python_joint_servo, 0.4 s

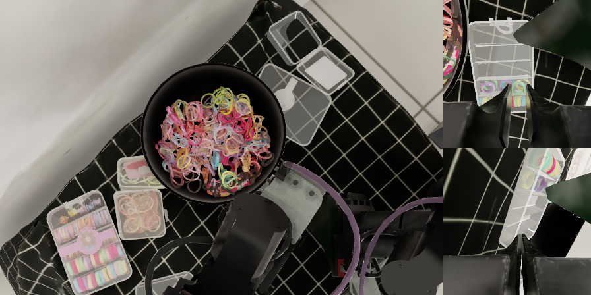R joints 93 108 37 25 36 -61, 109 -37 16, 57 58 -58, 38 45 81, 0. L joints -70 101 54 -8 10 3, 110 24 33, 4 -60 -80, -97 -20 10, 17. Camera 138 68 792, 13 -11 -99, -68 -73 -1
right.servo_j([1.617, 1.890, 0.643, 0.435, 0.635, -1.056])
right.gripper.move(0.000)
left.servo_j([-1.216, 1.756, 0.936, -0.131, 0.171, 0.057])
left.gripper.move(0.017)

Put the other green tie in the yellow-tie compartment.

right.servo_j([1.618, 1.897, 0.643, 0.430, 0.613, -1.055])
left.servo_j([-1.220, 1.786, 0.926, -0.124, 0.170, 0.062])
left.gripper.move(0.011)
